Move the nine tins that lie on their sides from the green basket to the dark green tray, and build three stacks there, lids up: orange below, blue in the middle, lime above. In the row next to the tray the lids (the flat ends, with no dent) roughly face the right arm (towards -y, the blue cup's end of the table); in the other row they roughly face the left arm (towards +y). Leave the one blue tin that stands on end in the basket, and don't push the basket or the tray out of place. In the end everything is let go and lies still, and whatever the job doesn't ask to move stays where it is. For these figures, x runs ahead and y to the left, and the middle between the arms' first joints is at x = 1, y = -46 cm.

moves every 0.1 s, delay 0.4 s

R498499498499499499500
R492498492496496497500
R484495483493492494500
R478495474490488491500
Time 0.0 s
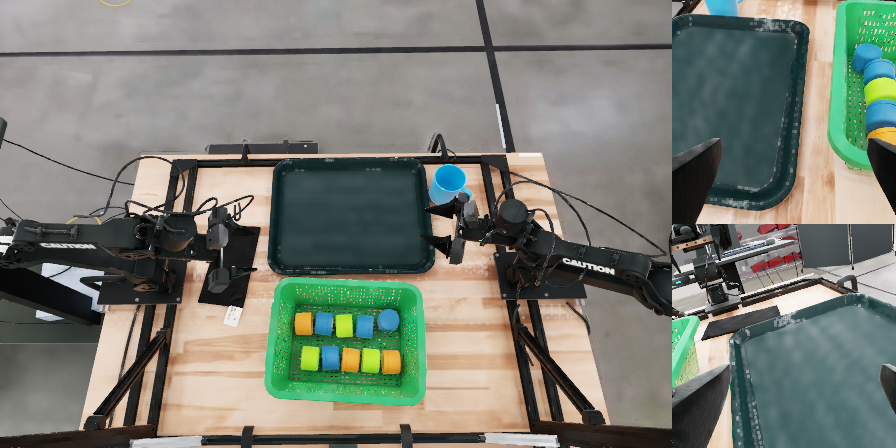C566 R548719349404518522526523594080 L452711328583554511513501401080

R473494465488484488500
R470494456487482484500
R470494448487481482500
R473495439487480480500
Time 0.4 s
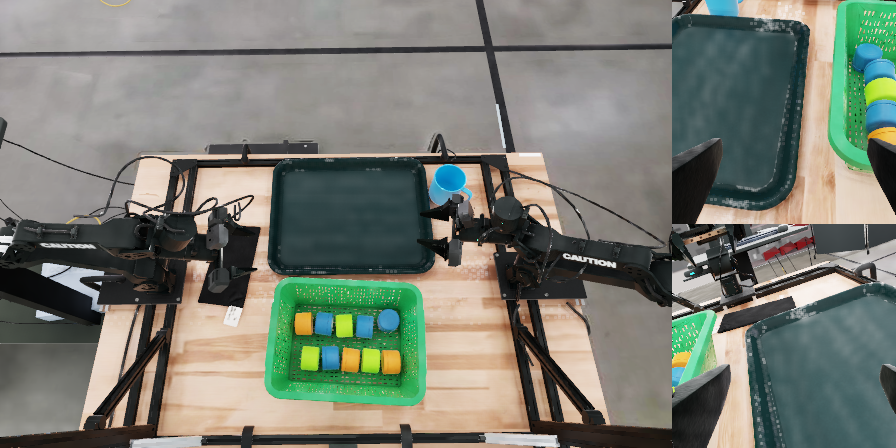C566 R544718344404524513520528594080 L452711328583554512513501401080

R477497435489480478500
R483499431491481477500
R490502431493482477500
R496503434496484479500
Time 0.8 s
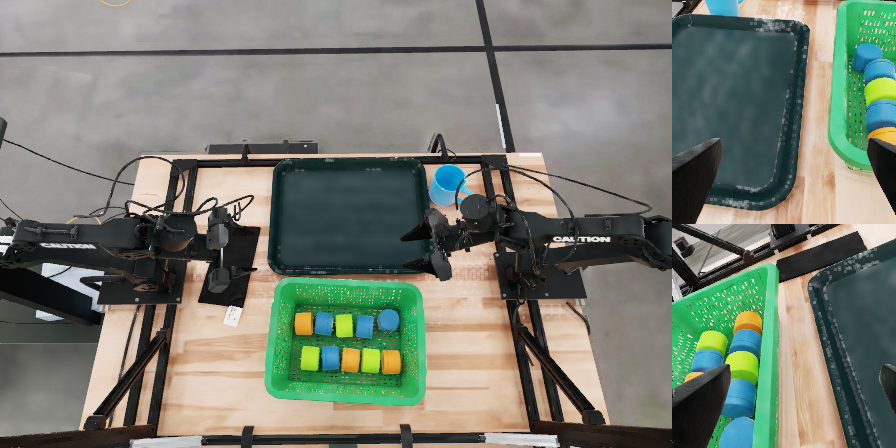C566 R533717326413546484505542591080 L452711328583554512513501401080

R501503441498486482500
R505504450499488485500
R505504463500492488500
R504502478500495493500
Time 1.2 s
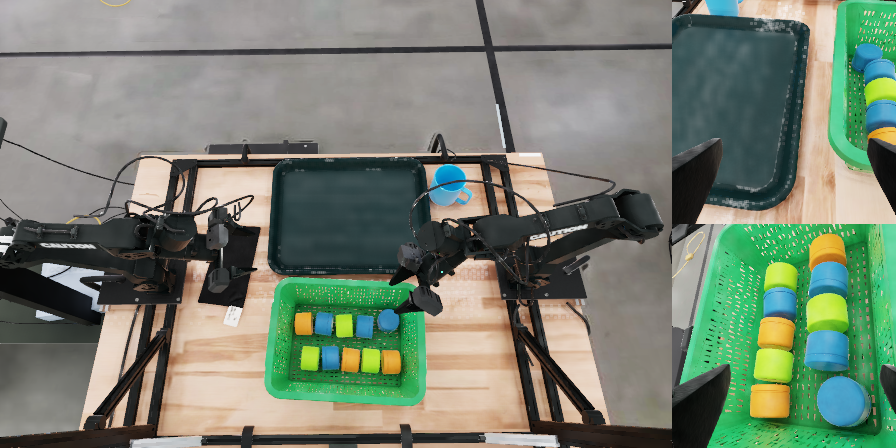C566 R527717302435565460498551586080 L452711328583554512513501401080

R501501491500498497500
hold
hold
hold
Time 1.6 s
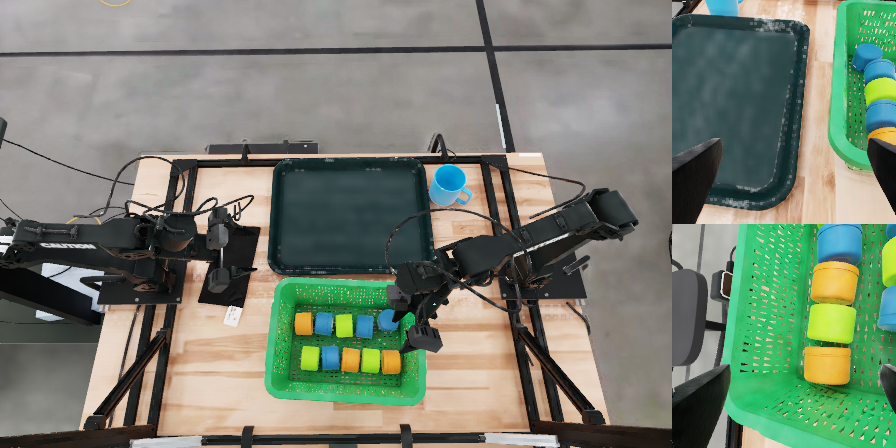C566 R529718281460577450495553585080 L452711328583554512513501401080

hold
R499502500501500499500
R497509498504498494500
R494517496507496488500
R494523494510494483500
R494527494511493480500
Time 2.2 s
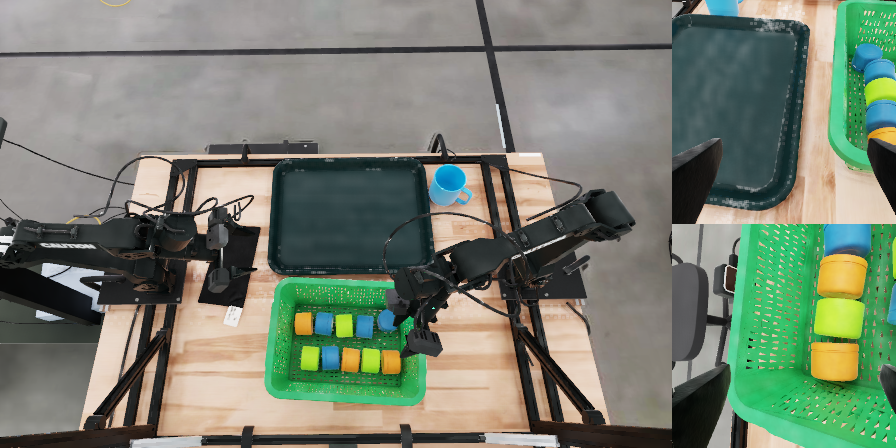C566 R529719280462577449496553584080 L452711328583554512513501401080

R497531494512493478500
R499530494511493479500
R502528496510493481500
R503521497507493485500
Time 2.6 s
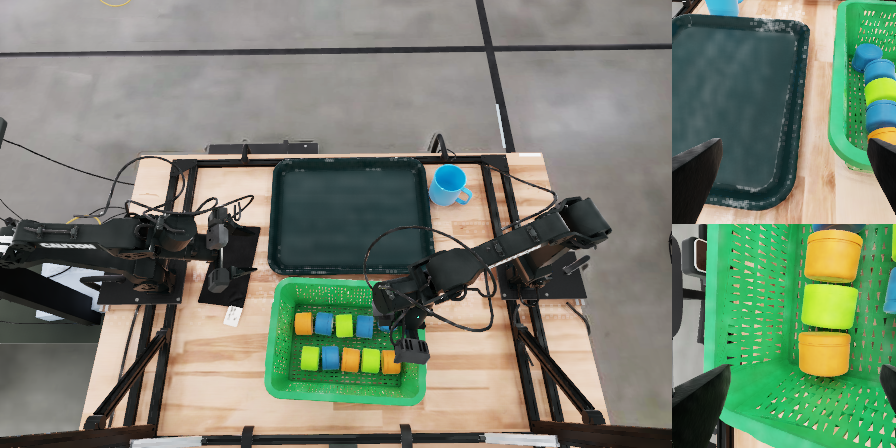C566 R527726278480587456499545589080 L452711328583554512513501401080

R502513499504496490500
R501505500502498496500
hold
hold
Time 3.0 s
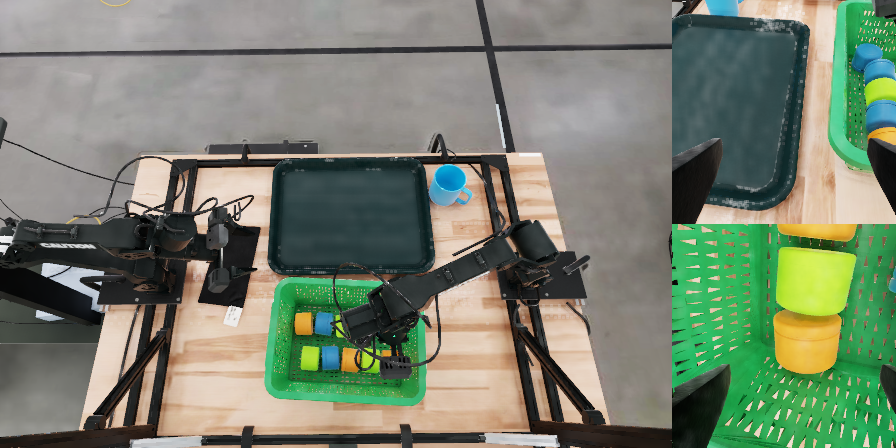C566 R527737276509595469500531595080 L452711328583554512513501401080

hold
hold
R500506498500501500482
R500512496500501500482
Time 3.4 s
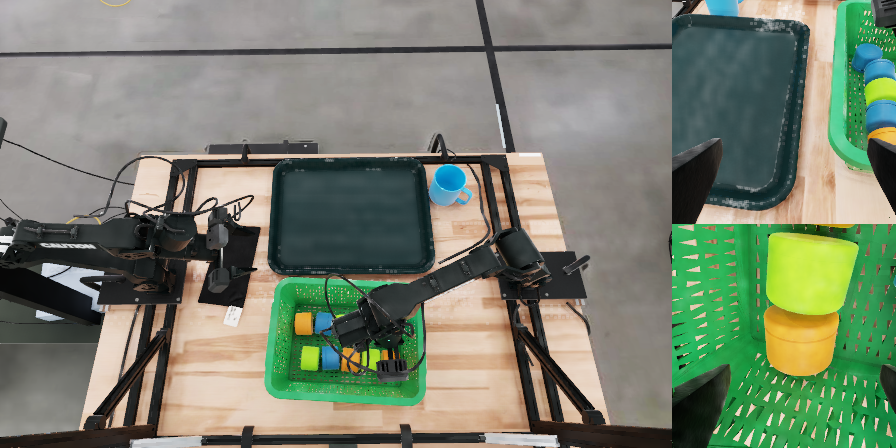C566 R528740276516595472500529596080 L452711328583554512513501401080

R501515496500500500489
R501515496
R502515496
R501509496
R501509496
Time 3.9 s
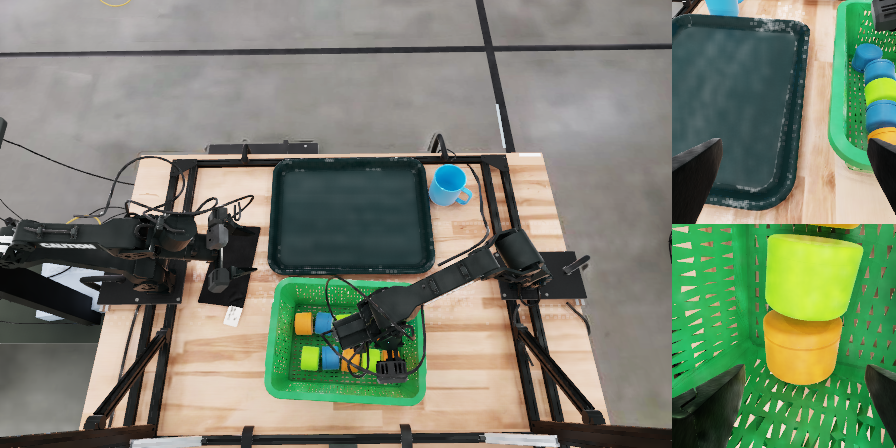C566 R528742275515595472500529596063 L452711328583554512513501401080

R500512496
R501512497
R501509497
R500508498
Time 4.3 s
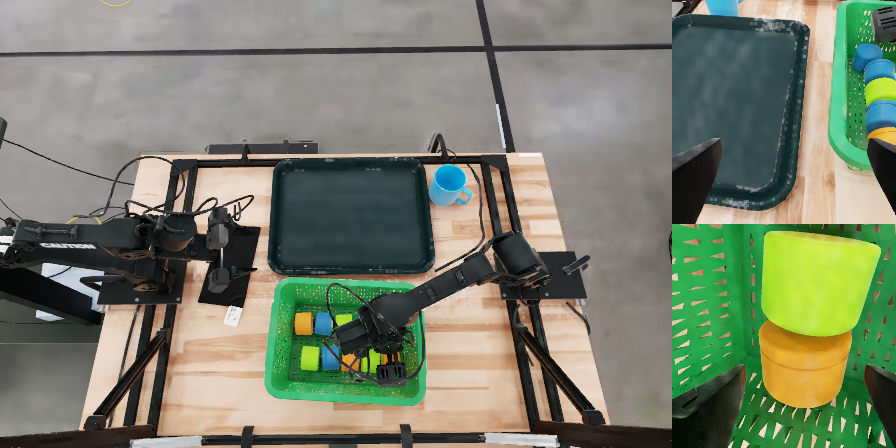C566 R528747274515595472500529596063 L452711328583554512513501401080

R501507498
R500505498
R501502499500501500475
R501501500500501500475
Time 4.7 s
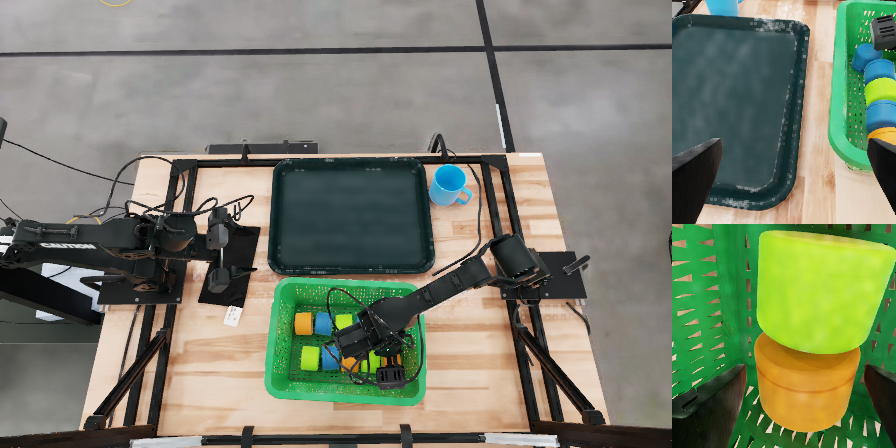C566 R528751272515595472500529596063 L452711328583554512513501401080

R501501500500500499485
R500500500500500500488
R500500500500500500488
R501500500500500500488
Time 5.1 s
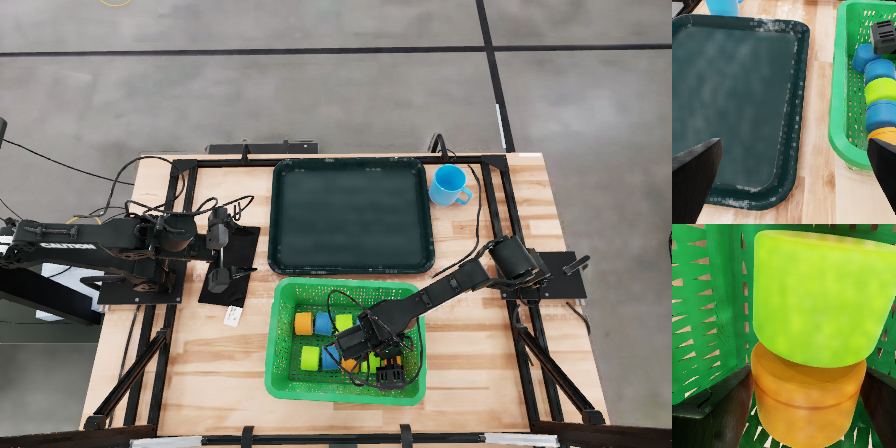C566 R528753272515595472500529596052 L452711328583554512513501401080

R500495502
R500489503
R500485504
R500486504
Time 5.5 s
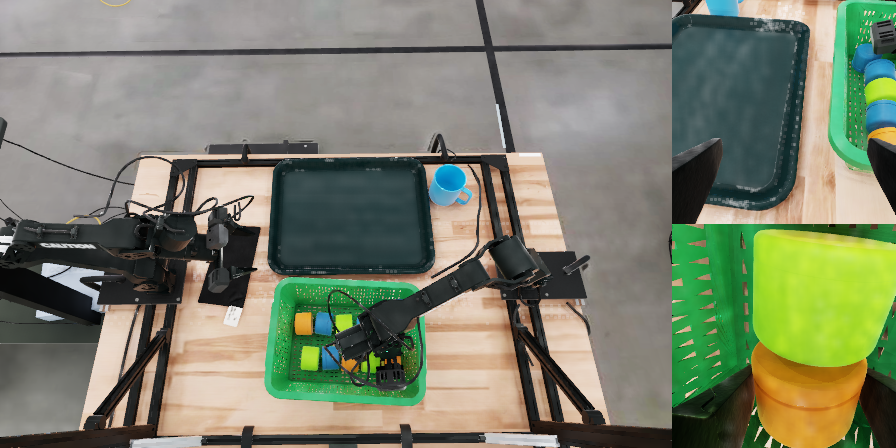C566 R528753272515595472501529596051 L452711328583554512513501401080

R500485504
R500485504
R500485504
R500485504
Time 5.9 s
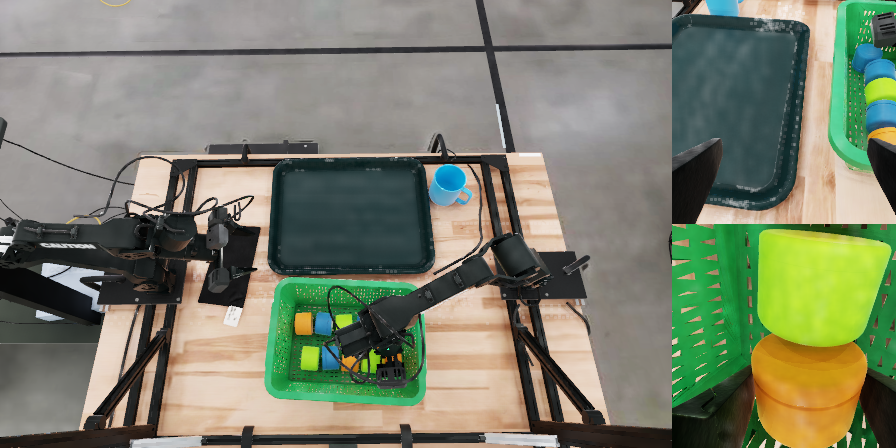C566 R528749273515595472501529596051 L452711328583554512513501401080

R499485504
R500487504
R499487504500502504490
R499486504499503508490
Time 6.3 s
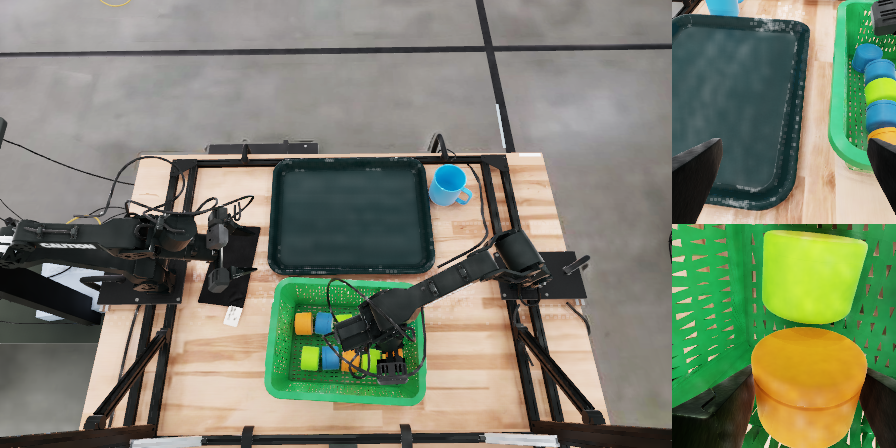C566 R528743275515595471501529596051 L452711328583554512513501401080

R499485504499504510490
R499489503499504508490
R499490504499504508490
R499488504498504509490
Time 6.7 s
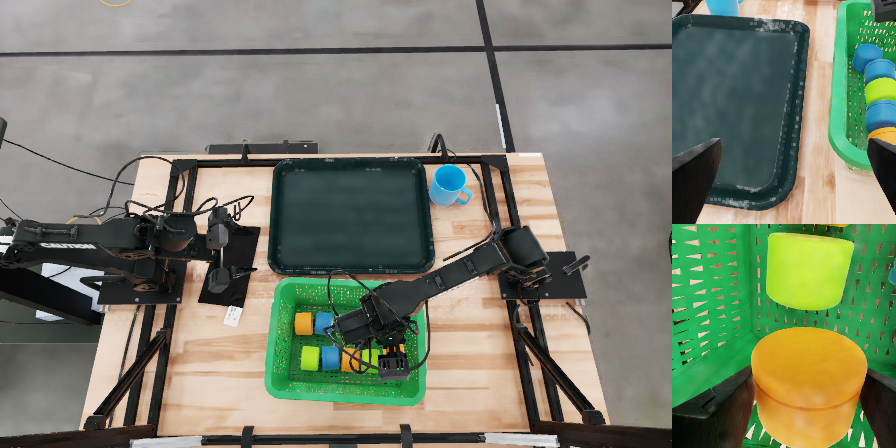C566 R528738276512595471501529596051 L452711328583554512513501401080

R499485504498505511490
R499489504499504508490
R499490505499504508490
R498488506499504509490
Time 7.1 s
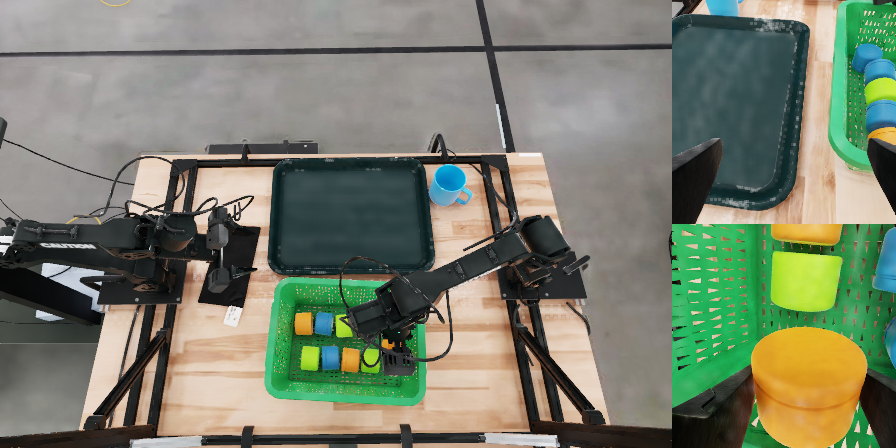C566 R527733278499595469502531595051 L452711328583554512513501401080

R498485505499504511490
R498489504499504508490
R499490504499504508490
R499488505498504509490
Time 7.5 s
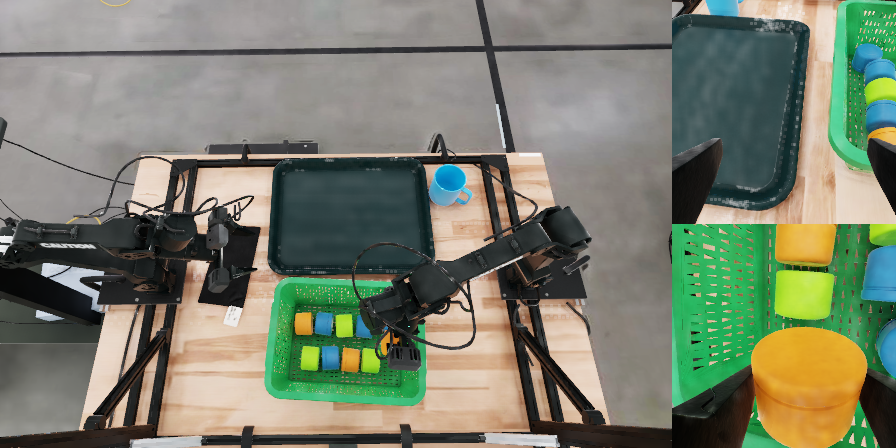C566 R527729279487594468503533594051 L452711328583554512513501401080

R498486505498504510490
R498489504499504508490
R498489505499504508490
R498488505499504509490
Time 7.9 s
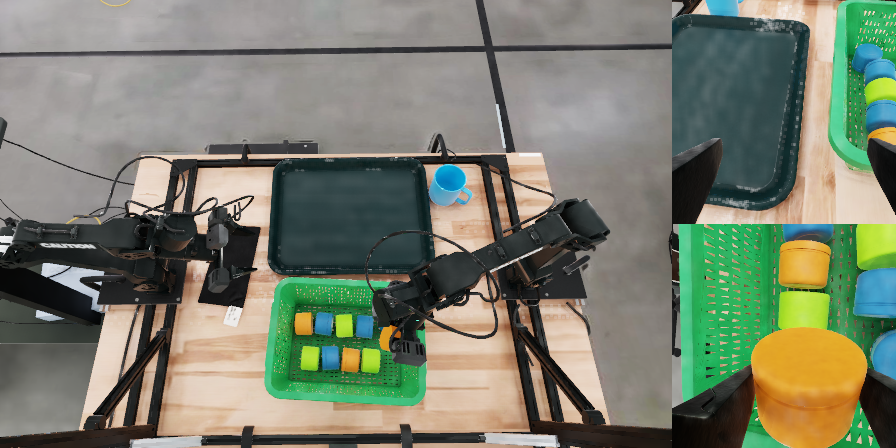C566 R526724281474591467504535594051 L452711328583554512513501401080

R498486506498505510490
R499489504499504508490
R498489505499504508490
R497488505499504509490
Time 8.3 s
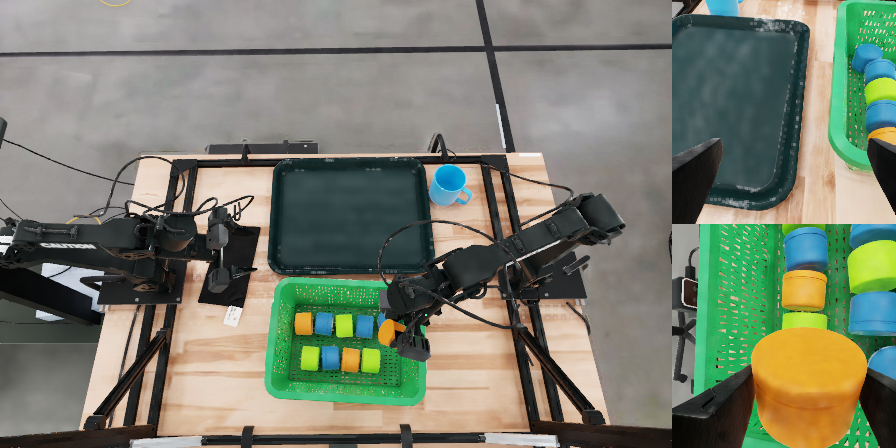C566 R525718283459585467504538593051 L452711328583554512513501401080

R497487507498504510490
R498489505498503508490
R500495503500502504490
hold
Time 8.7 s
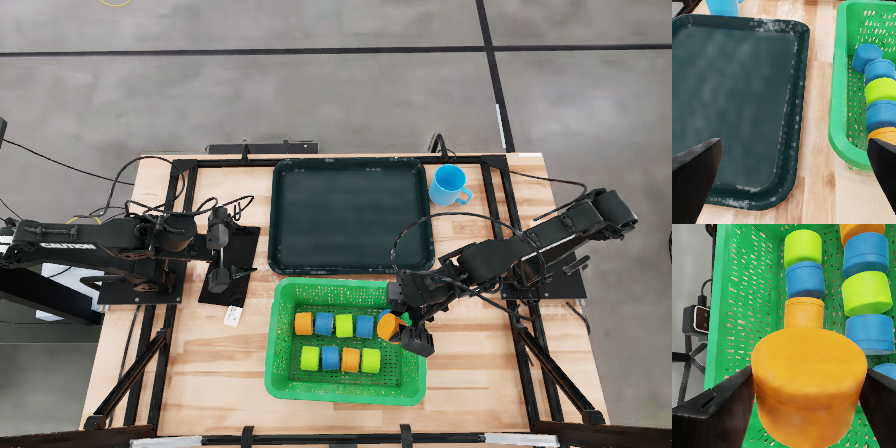C566 R524713285447579468505540592051 L452711328583554512513501401080

hold
hold
hold
hold
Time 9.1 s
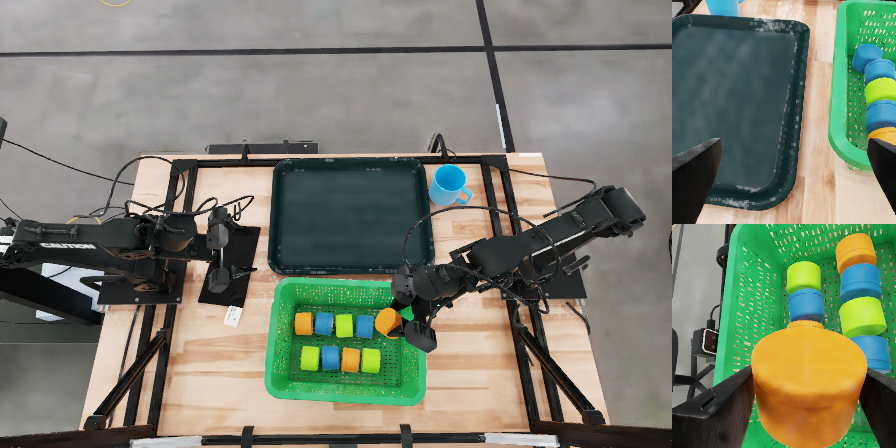C566 R523710287439573470504541591051 L452711328583554512513501401080

hold
R497501501
R490502505500501502490
R480504511501503504490
R471507517502504506490
R464509525503505507490
R458512533505506509490
R454513541506508510490
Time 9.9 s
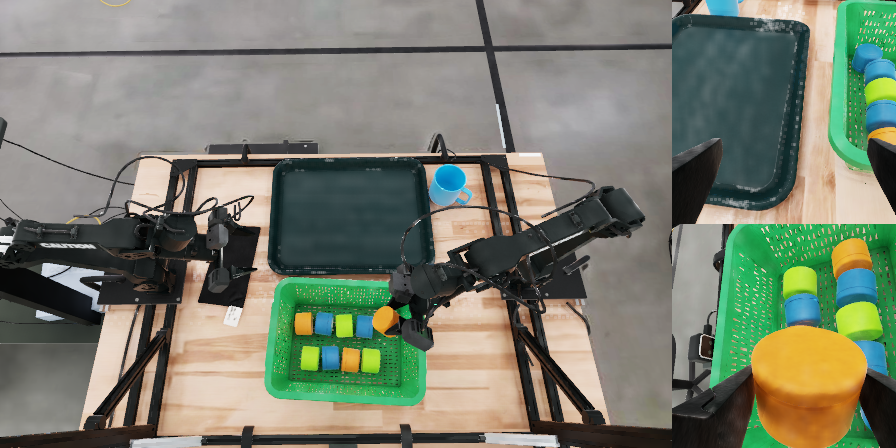C566 R521710288437572471505541591051 L452711328583554512513501401080

R454516550507509511490
R455518559507510511490
R459519566509510511490
R465520571510511511490
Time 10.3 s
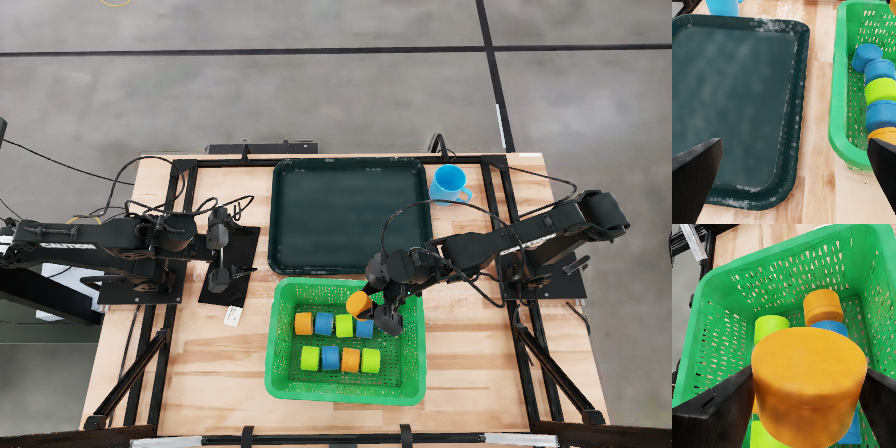C566 R506715299428566479508538592051 L452711328583554512513501401080

R473522575511511510490
R481523579512512509490
R488523579512512509490
R496521577512512508490
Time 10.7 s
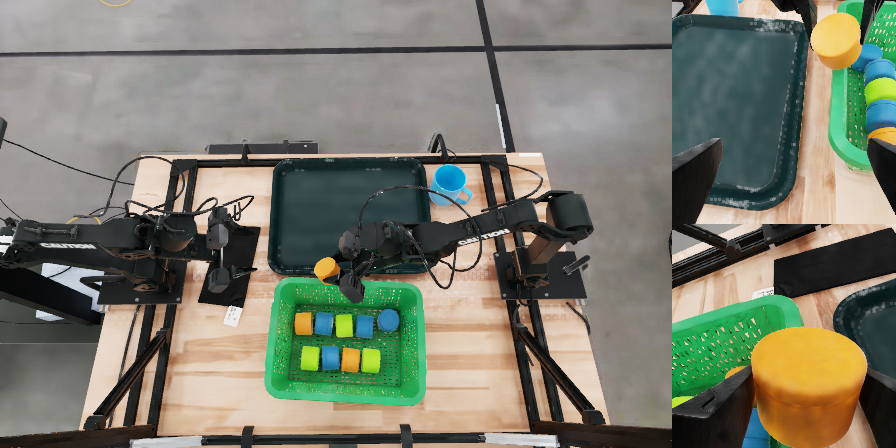C566 R490721319418557493514532594051 L452711328583554512513501401080

R503520573511512507490
R508518566511511505490
R512517559511510504490
R514514550509508504490
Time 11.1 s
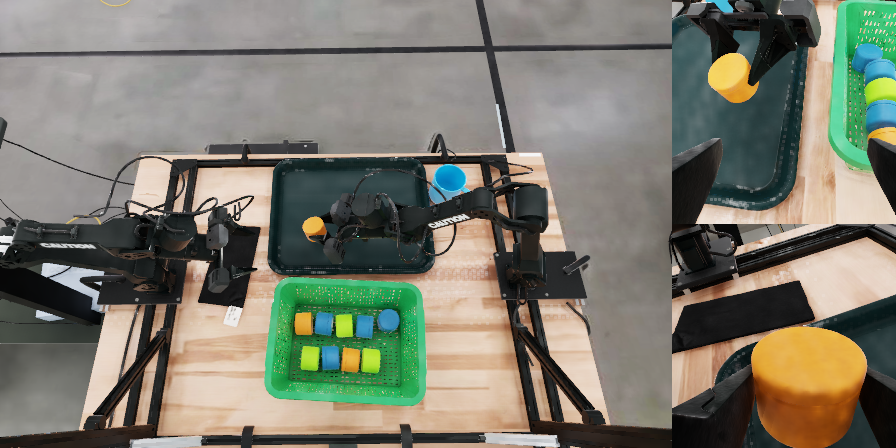C566 R482731350412545515526519595051 L452711328583554512513501401080

R514513539507507503490
R511508527505505502490
R507506515504503500490
R503503507
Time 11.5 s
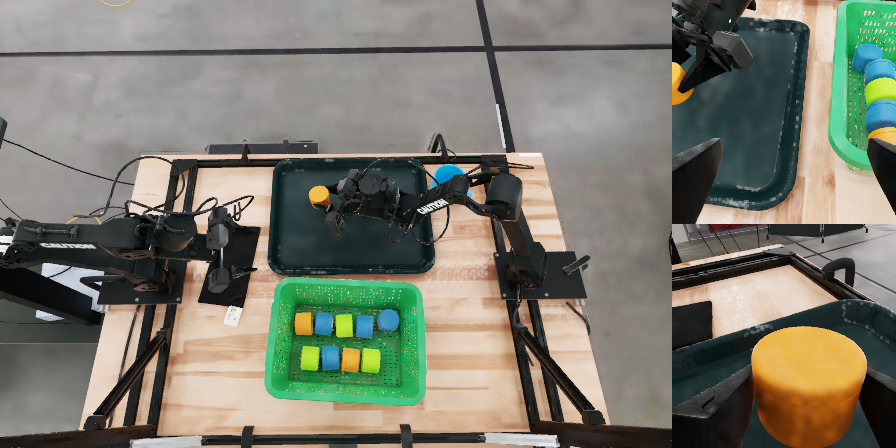C566 R485739379412533536540507591051 L452711328583554512513501401080

hold
hold
hold
hold
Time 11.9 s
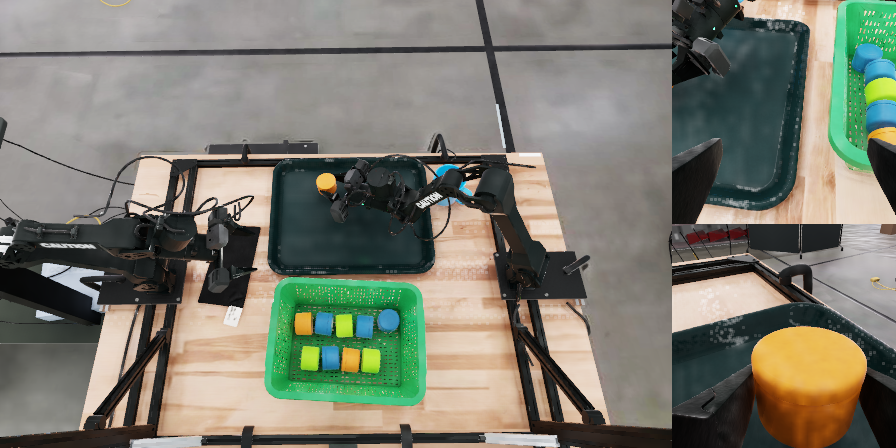C566 R488742389414528543545502589051 L452711328583554512513501401080

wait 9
R501506499
R501512499
R501512500
R500513500
R500513500
R500510500
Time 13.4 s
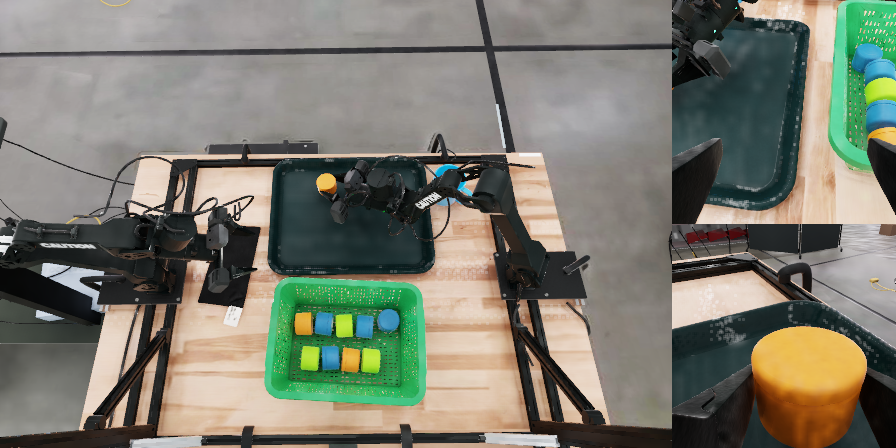C566 R488743389414528543545502589051 L452711328583554512513501401080

R500508501
R500508500
R500506500
R500507500
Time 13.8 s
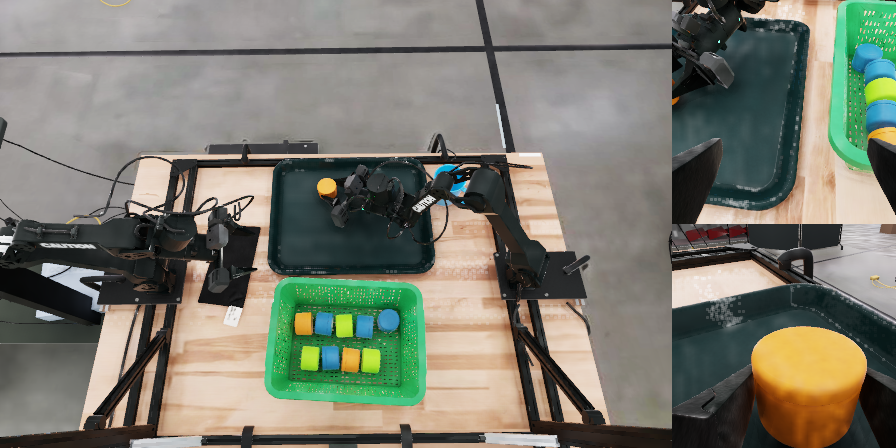C566 R489748389414528543545502589051 L452711328583554512513501401080

R500503501500500501514
R500501500500500500512
R501501500500500500509
hold
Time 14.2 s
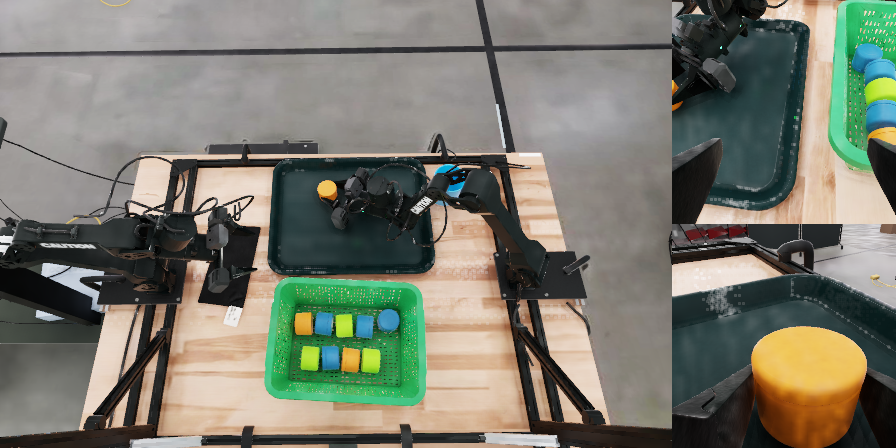C566 R489751389414528543545502589051 L452711328583554512513501401080

hold
hold
R501494500499500498500
R501488500498500497500
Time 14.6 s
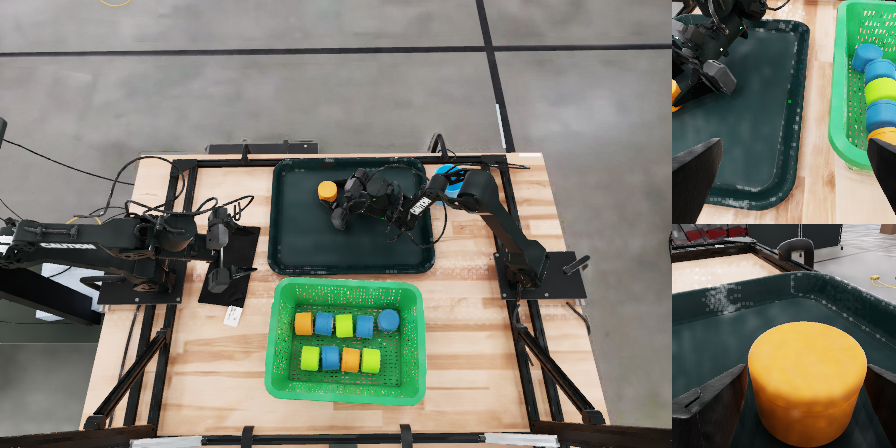C566 R489752389414528543545502589061 L452711328583554512513501401080

R500491500
R501491499496500493500
R502489499493500486500
R501490499494500490500
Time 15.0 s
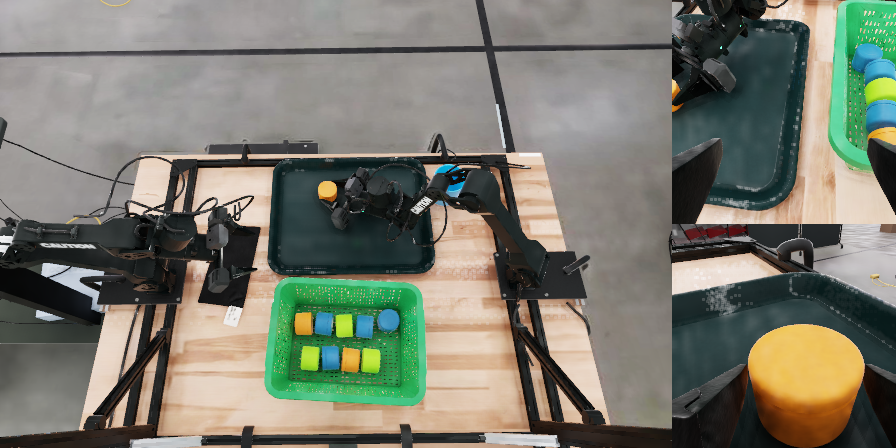C566 R489751389414529543545502589061 L452711328583554512513501401080

R503493498494500489500
R504489498493500486500
R503490498495500490500
R505493497494500489500
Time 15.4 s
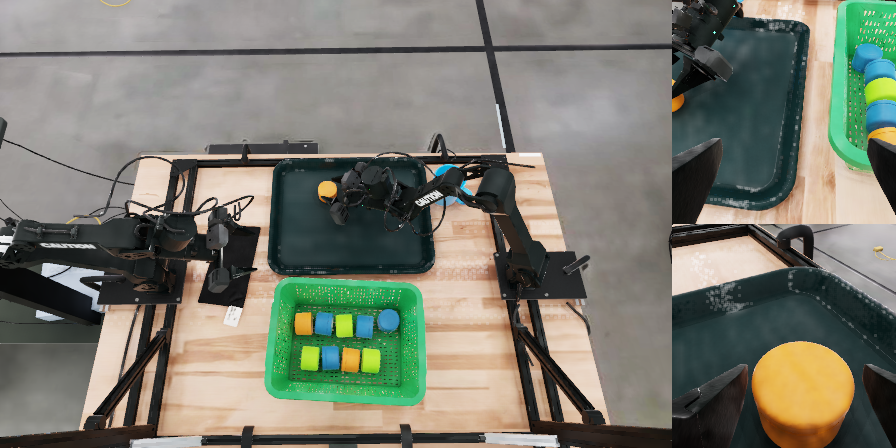C566 R489747389419542541546502589061 L452711328583554512513501401080

R507490497493500486500
R505491496494500490500
R502498499498500497500
hold
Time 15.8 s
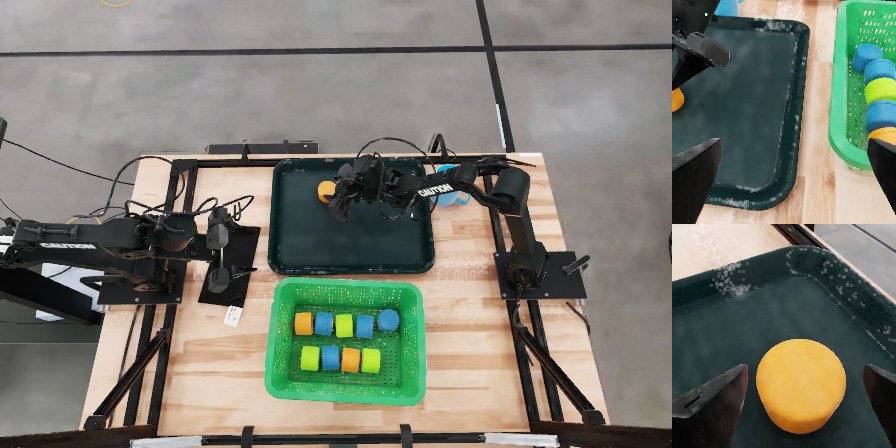C566 R491744388426556537546502589061 L452711328583554512513501401080

hold
hold
hold
R500500499
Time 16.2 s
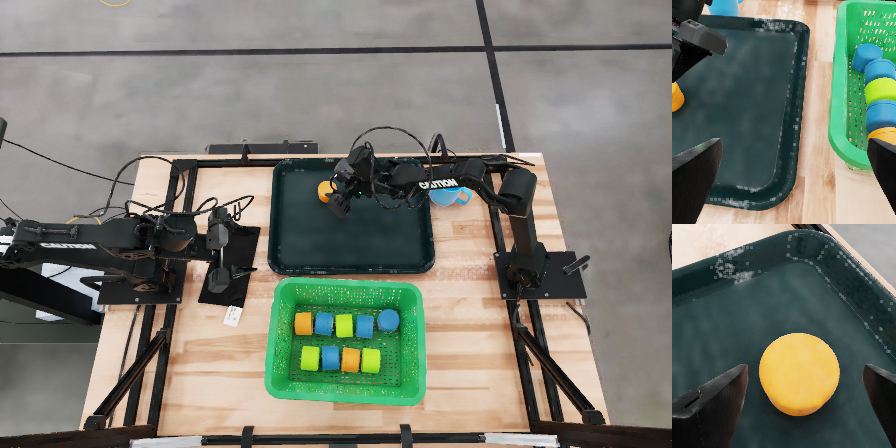C566 R492741387433567533546502589061 L452711328583554512513501401080

R498499496501498498500
R496498490503495496500
R494496486506492495500
R493496482508489494500
R492494478509487493500
R491492473510484492500
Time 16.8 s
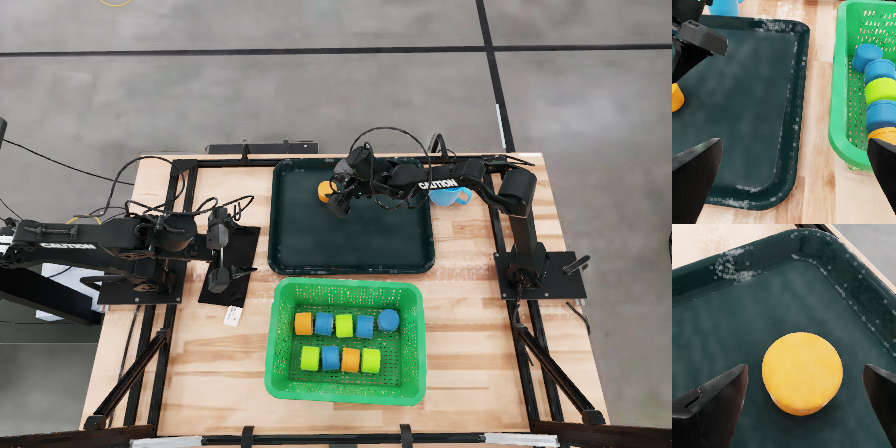C566 R492742386434568533544500590061 L452711328583554512513501401080

R491492470512482490500
R492492466514480489500
R492490463515478489500
R494489460516476489500
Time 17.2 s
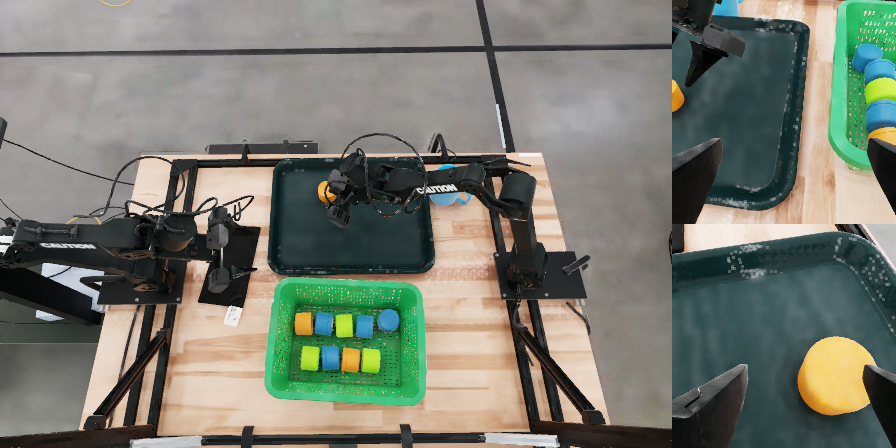C566 R489740378435570529528488595061 L452711328583554512513501401080

R495488458516475489500
R497488456517474488500
R499487455518472489500
R503487454518471489500
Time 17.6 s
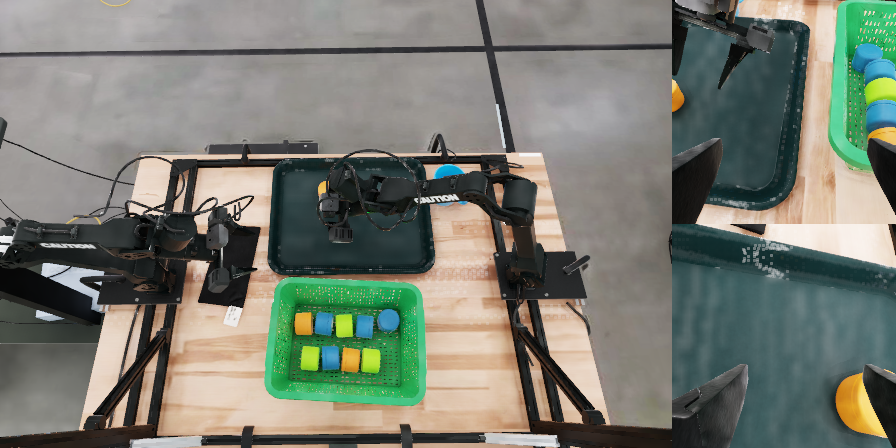C566 R486737364438575523496468595061 L452711328583554512513501401080

R504486453518469489500
R507485455519469489500
R510485455519469489500
R512484456519469490500
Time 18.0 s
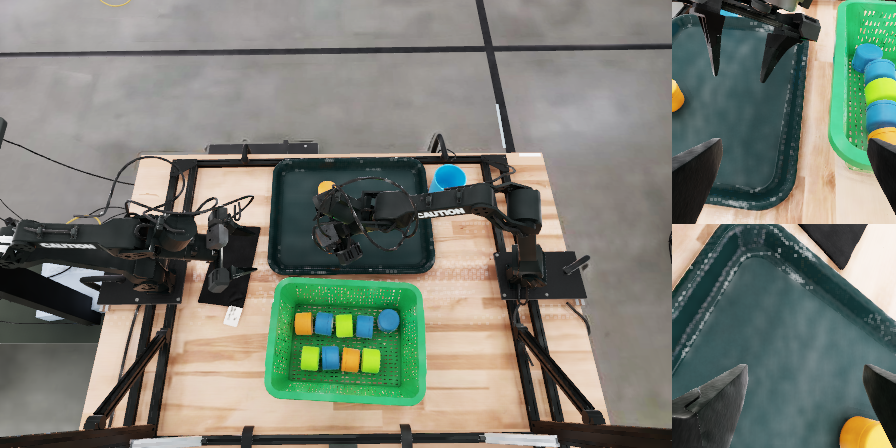C566 R486733349442579518461453580061 L452711328583554512513501401080

R513484457518468491500
R515484459518468492500
R517484461517469492500
R518485463516470492500
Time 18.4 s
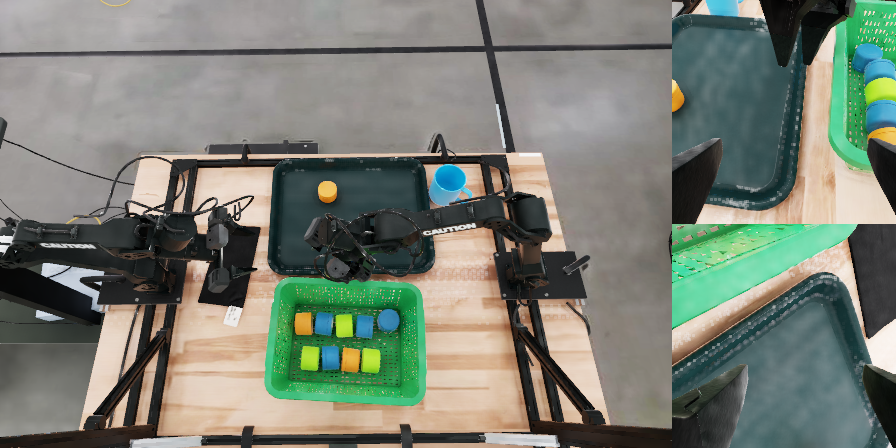C566 R489727328448584513423447536061 L452711328583554512513501401080

R519486467515471493500
R519485470514472494500
R519486474514474495500
R518487477512477495500
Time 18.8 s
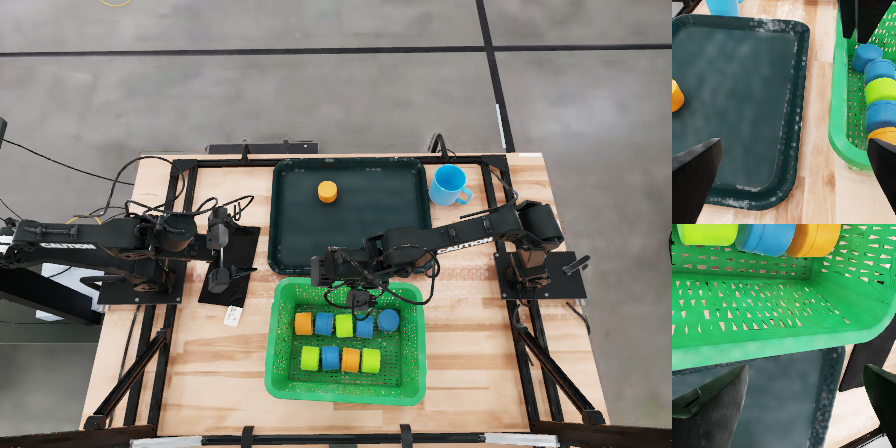C566 R495722314452587511412453492061 L452711328583554512513501401080

R517489480511479496500
R514490483510481496500
R513491486508484497500
R510492489506488498500
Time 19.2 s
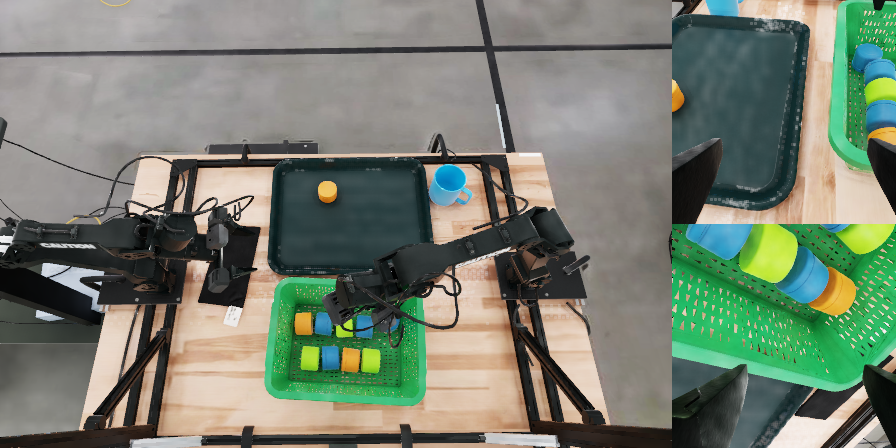C566 R503716301457590509422468447061 L452711328583554512513501401080

R508495493504492498500
R504496496503495499500
R501498499
R501500499
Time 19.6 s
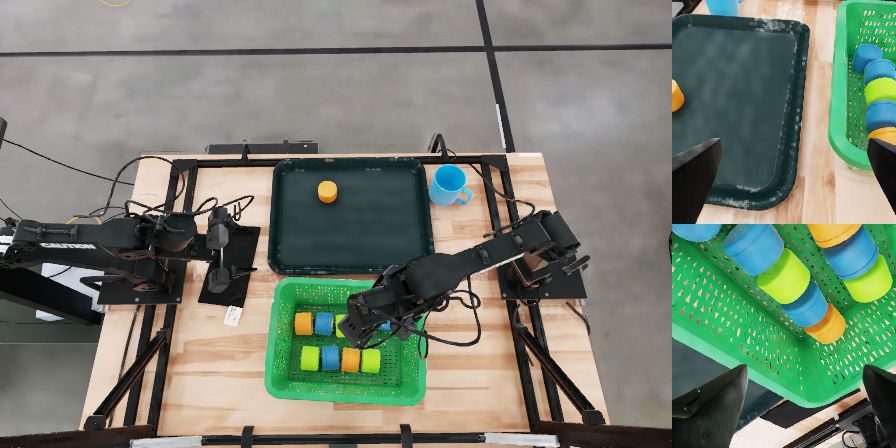C566 R508712295459591509435478427061 L452711328583554512513501401080

hold
hold
hold
hold
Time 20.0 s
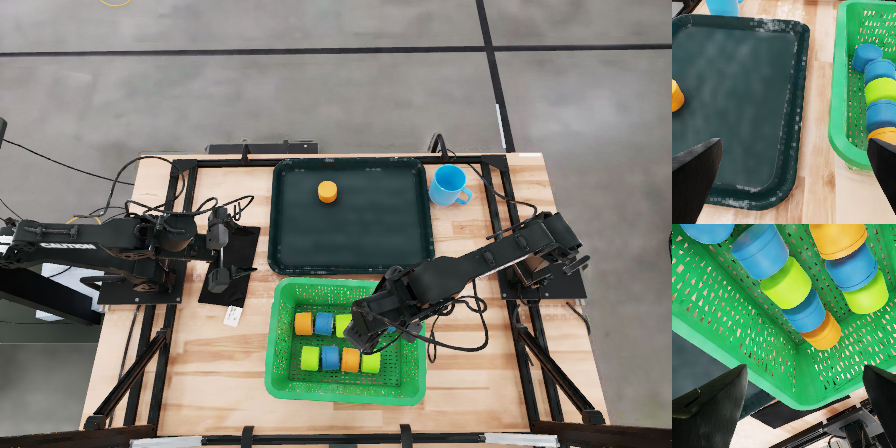C566 R510711293460591510441483421061 L452711328583554512513501401080

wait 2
R499507499502497497500
R498522496508489489500
R498542494514480480500
R502556494518473472500
R506560494517471470500
R508551496513474473500
R507534498508483482500
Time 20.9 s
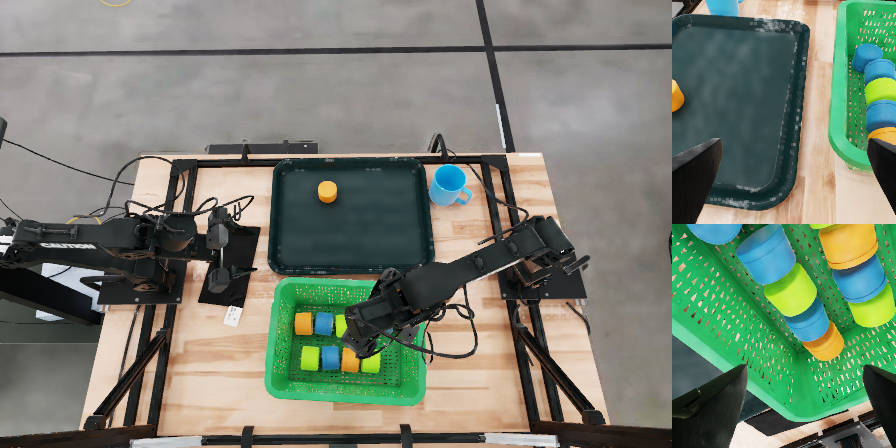C566 R510716293467594513448493415061 L452711328583554512513501401080

R502513499503493492500
R500503500
hold
hold
